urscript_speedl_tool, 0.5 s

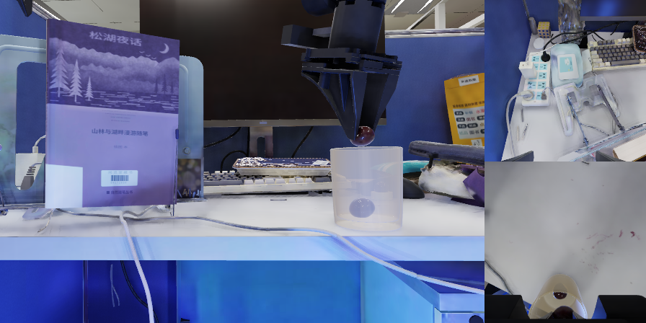R 145 -41 374, -12 95 28, 91 -1 42, 23. L -303 -198 377, 1 67 75, 100 0 -1, 74. Camera 73, 0 -1 100, 100 1 0

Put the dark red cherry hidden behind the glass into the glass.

speedl(in_tool([-0.011, -0.001, -0.004, 0.00, -0.01, 0.00]), a=5) # right
rq_move(172) # right
speedl(in_tool([0.000, 0.000, 0.000, 0.00, 0.00, 0.00]), a=5) # left
rq_move(1) # left
